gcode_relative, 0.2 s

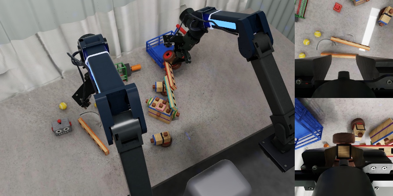R 516 -169 136, 16 49 -86, -92 40 6, 31. L 405 179 262, 9 -9 -99, -97 -21 -7, 48. Camera -169 354 1037, 51 -29 -81, -51 -86 -1

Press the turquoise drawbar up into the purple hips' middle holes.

T1 G91 G1 X10.6 Y10.0 Z11.8 A-5.1 B0.3 C-5.9 S0.0
T2 G91 G1 X10.6 Y-17.8 Z-15.2 A5.1 B-3.9 C3.6 S47.5
